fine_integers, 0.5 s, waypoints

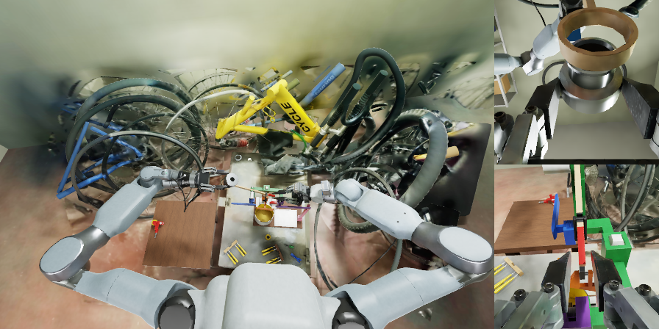R 411 -57 251, 6 91 -41, 100 -5 2, 19. L 417 126 392, 1 -100 2, 100 1 5, 50. Camera 79 34 1187, 46 3 -89, 5 -100 -1
41112,-5707,25054,-15530,-14913,-10278,1938,41670,12609,39233,12114,11672,-11747,5049

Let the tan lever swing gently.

41077,-5715,25052,-15503,-14914,-10279,0,41675,12609,39233,12106,11675,-11747,766
